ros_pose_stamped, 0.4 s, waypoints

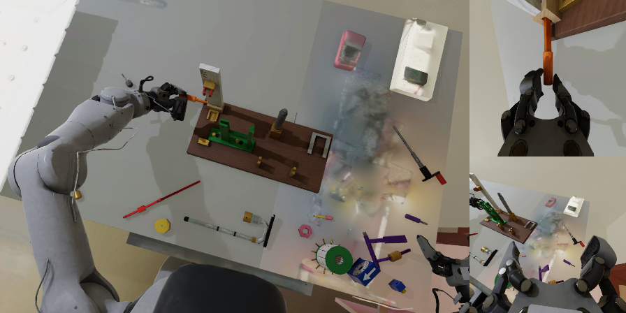R 353 -448 320, 89 37 -26, 38 -92 2, 121. L 609 290 34, 58 -51 -63, -72 3 -69, 17. Camera 242 4 1031, 21 6 -98, 26 -97 0
right_pose: {position: {x: 0.3534, y: -0.4476, z: 0.3202}, orientation: {x: -0.778, y: -0.162, z: -0.597, w: 0.111}}
right_gripper: {position: 0.1206}
left_pose: {position: {x: 0.6088, y: 0.2899, z: 0.0340}, orientation: {x: -0.554, y: 0.714, z: -0.422, w: 0.080}}
left_gripper: {position: 0.0172}

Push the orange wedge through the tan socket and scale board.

left_pose: {position: {x: 0.6084, y: 0.2842, z: 0.0348}, orientation: {x: -0.554, y: 0.713, z: -0.422, w: 0.078}}
left_gripper: {position: 0.0000}
